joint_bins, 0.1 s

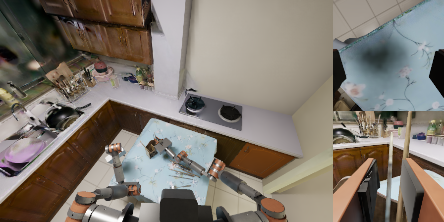R joints -42 103 42 -23 27 -20 3, 630 158 203, 71 70 -5, 70 -71 -1, 19. L joints -113 -106 73 -119 23 121 -26, 448 460 175, 24 1 -97, 65 -75 15, 72. Camera -71 32 1318, 69 3 -72, 3 -100 0

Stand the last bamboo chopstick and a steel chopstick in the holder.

128 128 128 128 128 128 128 84 128 128 128 128 128 128 128 255
